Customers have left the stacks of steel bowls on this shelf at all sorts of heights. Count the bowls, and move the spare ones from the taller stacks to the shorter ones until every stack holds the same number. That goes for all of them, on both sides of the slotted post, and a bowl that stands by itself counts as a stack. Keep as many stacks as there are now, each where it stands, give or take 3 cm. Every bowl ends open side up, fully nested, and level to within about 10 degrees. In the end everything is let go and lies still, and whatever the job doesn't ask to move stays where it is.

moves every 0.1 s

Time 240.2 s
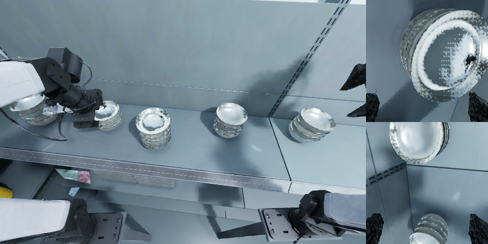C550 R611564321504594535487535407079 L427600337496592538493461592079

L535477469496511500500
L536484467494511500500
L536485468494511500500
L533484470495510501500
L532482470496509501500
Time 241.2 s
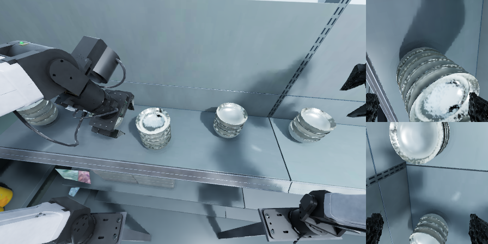C550 R611564321504594535487535407079 L460588321513593536528462588079

L524486474498506503500
L524490475498506504500
L518504483498504504500
L510513493498501504500
L502520500498498504500
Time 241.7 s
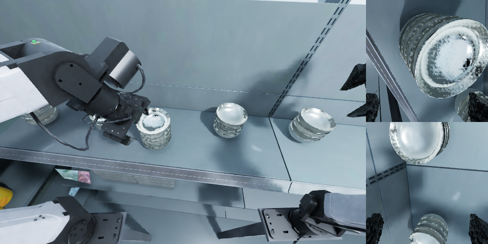C550 R611564321504594535487535407079 L471587315517593533538463585079

L500525503498498504500
L501525504499498504500
L501520505499498504500
L500517505500498503500
L500515505500498503500
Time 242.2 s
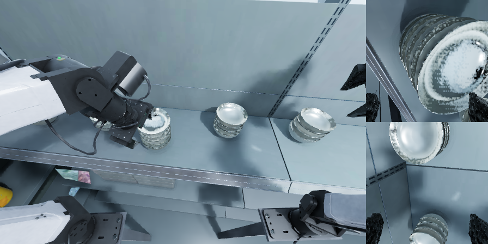C550 R611564321504594535487535407079 L472593316516593532538464585079

L499515503499498503500
L498515503499498504500
L498516503499498504500
L497514502499498504500
L496511501499498504500
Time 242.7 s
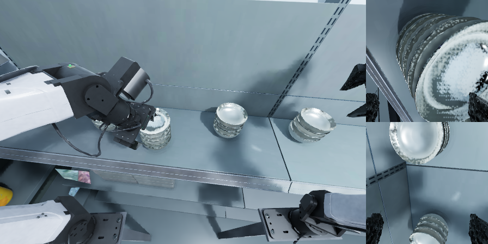C550 R611564321504594535487535407079 L473596317517593533538463585079

L496508500499498504500
L495508499498498504500
L495508499498498504500
L495509499498498504500
L495508498498498504500
L495508498498498504500
L495508498498498504500
L494509498498498504500
L494508498498498504500
L495508498498498505500
L495508498498498504500
L494508498498498504500
L494508498498498504500
L495508498498498504500
L495508498498498504500
L495508498498498504500
L495508498498498504500
L495508498498498504500
